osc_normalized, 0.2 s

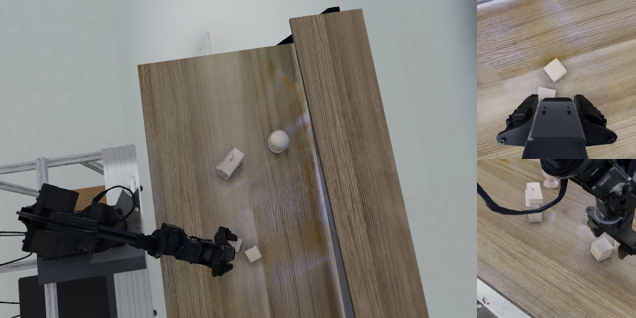R 272 -95 67, 40 -12 -91, -30 -95 -1, 50. Camera 293 -71 1045, 3 18 -98, 99 -15 0

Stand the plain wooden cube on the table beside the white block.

[-0.030, 0.064, -0.025, 0.001, 0.053, -0.227, -0.98]
